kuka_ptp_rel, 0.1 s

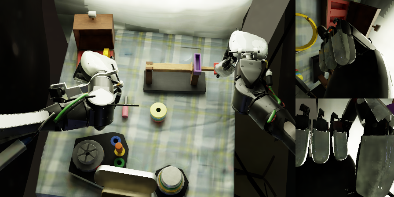R joints -13 -62 69 103 40 -137, 557 -200 110, 33 66 -67, -89 45 0, 0, tips 43 83 63, 45 58 67, 27 75 4, 41 71 -10, 53 70 -27. L joints 18 -78 60 72 69 -9, 464 131 68, -6 9 -99, 99 12 -5, 60, tips 16 -115 84, 16 -28 86, 19 -74 17, 37 -73 8, 51 -74 -6. Camera 11 -50 1016, 43 4 -90, 8 -100 0

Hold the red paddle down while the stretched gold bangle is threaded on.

L: PTP_REL {A1 -1.70, A2 0.50, A3 1.06, A4 -1.58, A5 -2.66, A6 -0.77}
L: GRIP(45.6)
